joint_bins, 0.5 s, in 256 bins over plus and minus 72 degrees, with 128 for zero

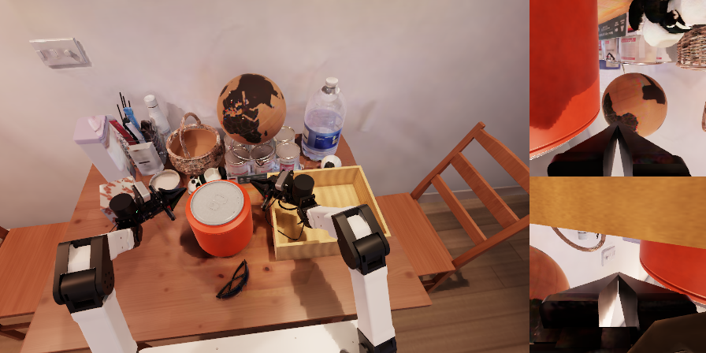R joints 15 126 74 52 -44 -1, 508 -28 163, 50 87 1, -87 50 0, 0. L joints 5 119 64 53 63 0, 498 205 163, 56 -82 -3, 83 57 -1, 0. Camera -61 -31 870, 64 -4 -77, -9 -100 -2

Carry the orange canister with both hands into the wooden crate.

138 131 128 131 135 128 0 117 129 123 135 124 128 0
